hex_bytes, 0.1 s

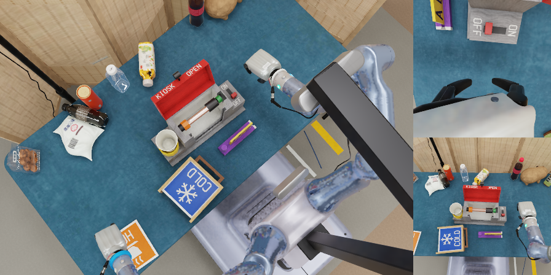R 182 1123 480, 0 100 0, -69 0 72, 33, tips -2 74 130, 0 129 137, -11 89 83, -29 88 79, -49 93 78. L -311 1236 -109, 6 99 -9, -56 11 82, 80, tips 7 48 135, 8 143 143, 16 85 84, 33 86 78, 51 92 73. Camera 1292, 1 98 22, 100 -1 0

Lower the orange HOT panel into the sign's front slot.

800800800800800800B5580080080080080080080080080080080080080080080080B81089C7F88037FF29F800800800800800800800800800800800800800800800
